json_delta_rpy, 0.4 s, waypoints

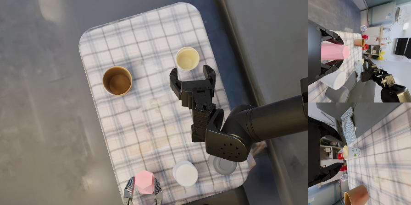R 512 -114 120, 68 -14 -72, 21 98 0, 76. L 245 108 101, 90 -33 -28, -33 -94 7, 57. Camera 363 41 1169, 8 -2 -100, -30 -95 0

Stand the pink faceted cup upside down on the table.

{"right": {"grip": 0.81}, "left": {"position": {"x": -21.1, "y": -2.5, "z": -13.8}, "rotation": {"roll": -0.4, "pitch": -12.6, "yaw": -3.9}, "grip": 0.55}}
